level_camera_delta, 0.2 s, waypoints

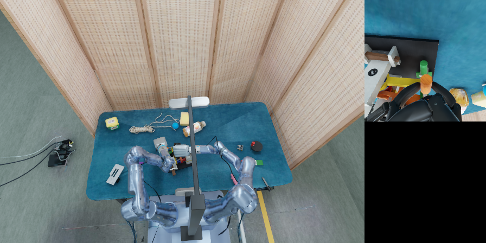R -43 1307 613, -8 96 28, -95 1 -30, 11, tips -27 101 105, -49 110 130, -52 87 95, -55 85 65, -70 83 53. L -128 1323 627, 50 87 5, -30 12 95, 16, tips 19 102 110, 43 112 135, 38 76 82, 48 74 63, 62 70 51. Camera 1406, -1 84 54, 100 1 0

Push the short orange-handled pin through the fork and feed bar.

R500500500500500500489t500500501i500499500 L504501500500500500484t500500501i500499500l500500500
